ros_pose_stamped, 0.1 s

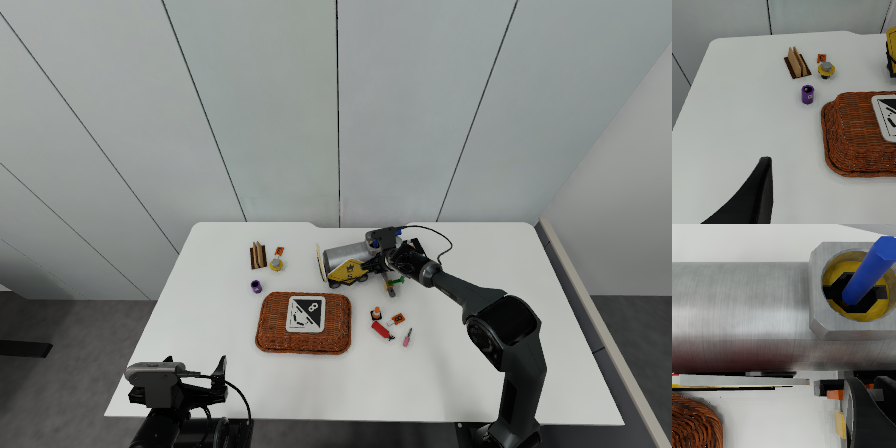R 451 -98 157, 55 13 -83, 25 -97 2, 9. L 110 316 311, 86 4 -52, 2 -100 -5, 100. Camera -60 24 955, 63 2 -77, 1 -100 -2
right_pose: {position: {x: 0.4513, y: -0.0977, z: 0.1567}, orientation: {x: -0.948, y: -0.125, z: -0.291, w: 0.029}}
right_gripper: {position: 0.0094}
left_pose: {position: {x: 0.1103, y: 0.3158, z: 0.3114}, orientation: {x: -0.871, y: 0.004, z: -0.491, w: 0.024}}
left_gripper: {position: 0.0998}

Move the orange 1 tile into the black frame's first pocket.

right_pose: {position: {x: 0.4537, y: -0.0969, z: 0.1505}, orientation: {x: -0.947, y: -0.124, z: -0.295, w: 0.033}}
right_gripper: {position: 0.0000}
left_pose: {position: {x: 0.1103, y: 0.3158, z: 0.3114}, orientation: {x: -0.871, y: 0.004, z: -0.491, w: 0.023}}
